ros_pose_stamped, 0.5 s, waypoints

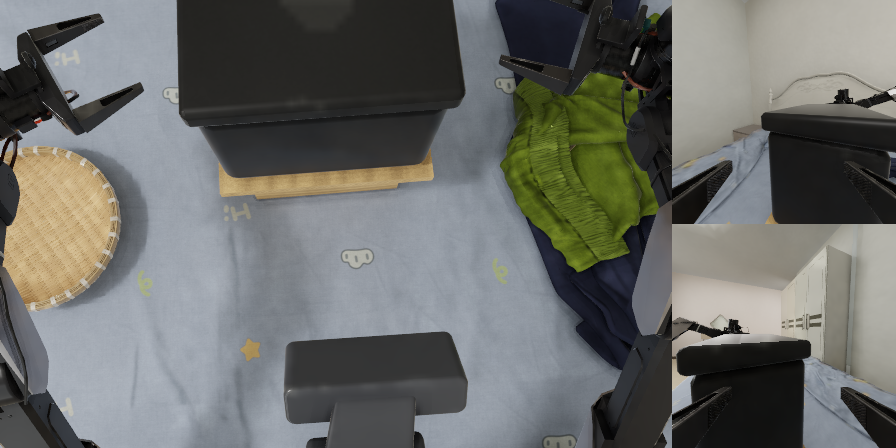R 538 -237 224, 42 90 -8, 91 -42 1, 94. L 537 238 226, 45 -89 -10, -89 -45 -2, 93. Camera 180 11 835, 22 -2 -97, -8 -100 0
right_pose: {position: {x: 0.5380, y: -0.2372, z: 0.2242}, orientation: {x: -0.618, y: -0.396, z: -0.575, w: 0.362}}
right_gripper: {position: 0.0937}
left_pose: {position: {x: 0.5370, y: 0.2383, z: 0.2258}, orientation: {x: 0.628, y: -0.392, z: 0.577, w: 0.346}}
left_gripper: {position: 0.0930}

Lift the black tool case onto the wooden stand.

right_pose: {position: {x: 0.5380, y: -0.2372, z: 0.2262}, orientation: {x: -0.616, y: -0.397, z: -0.576, w: 0.362}}
right_gripper: {position: 0.0941}
left_pose: {position: {x: 0.5370, y: 0.2383, z: 0.2278}, orientation: {x: 0.627, y: -0.392, z: 0.577, w: 0.347}}
left_gripper: {position: 0.0937}
